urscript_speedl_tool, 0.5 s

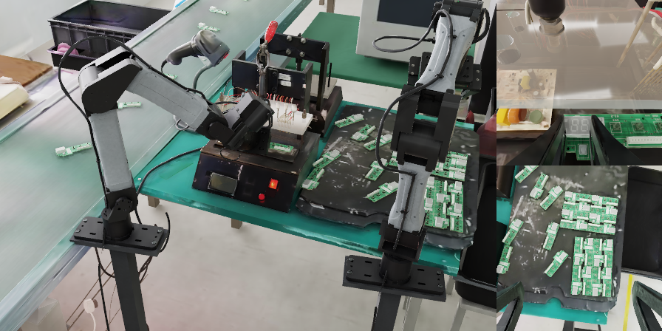R 418 570 1088, 12 87 48, 97 -1 -23, 98. L 30 754 1177, 33 53 78, 93 -4 -37, 23. Camera 883, 0 58 82, 100 0 0

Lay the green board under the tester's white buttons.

speedl(in_tool([0.000, 0.000, 0.000, 0.00, 0.00, 0.00]), a=5) # right
rq_move(0) # right
speedl(in_tool([0.017, -0.003, 0.049, -0.02, 0.12, -0.08]), a=5) # left
rq_move(225) # left
